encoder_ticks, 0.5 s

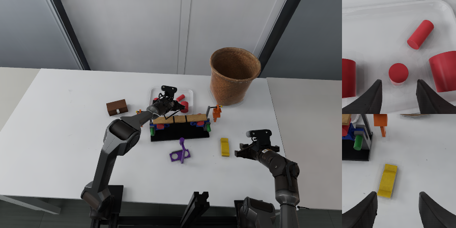R joints -9 44 -32 24 46 -34, 227 -279 194, 66 13 -74, 19 -98 0, 48. L joints -33 125 -92 29 26 -47, 508 50 68, 63 -11 -77, -17 -99 0, 40. Camera -141 24 937, 56 2 -83, 6 -100 2
1947,2550,1683,2318,2567,1659,48,1669,3471,999,2374,2344,1510,40

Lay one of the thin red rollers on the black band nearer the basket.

1942,2546,1683,2325,2571,1651,49,1677,3516,959,2371,2338,1515,40
